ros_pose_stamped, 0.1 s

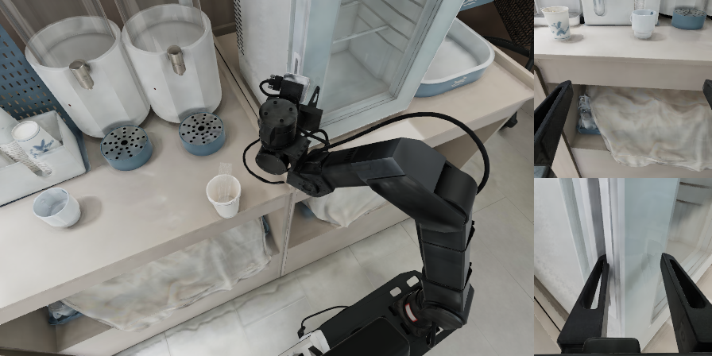R 446 -269 231, 65 -76 0, -76 -64 -1, 40. L 118 330 121, 100 2 2, 2 -100 1, 101. Camera 59 33 666, 47 -26 -84, -49 -87 0
right_pose: {position: {x: 0.4464, y: -0.2689, z: 0.2308}, orientation: {x: 0.639, y: -0.301, z: 0.643, w: 0.294}}
right_gripper: {position: 0.0397}
left_pose: {position: {x: 0.1184, y: 0.3297, z: 0.1208}, orientation: {x: -0.701, y: -0.011, z: -0.713, w: 0.004}}
left_gripper: {position: 0.1007}

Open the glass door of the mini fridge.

right_pose: {position: {x: 0.4211, y: -0.2697, z: 0.2304}, orientation: {x: 0.640, y: -0.299, z: 0.644, w: 0.293}}
